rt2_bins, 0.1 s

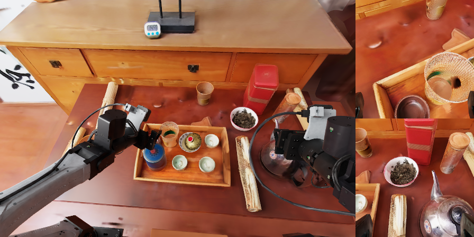R 280 -282 251, 81 0 -59, 0 -100 0, 79. L 351 146 136, 72 -39 -57, -46 -89 2, 97. Camera 13 -1 698, 56 6 -83, 6 -100 -3

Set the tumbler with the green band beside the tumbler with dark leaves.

0 128 128 128 128 128 128 47 133 122 127 129 128 127 1
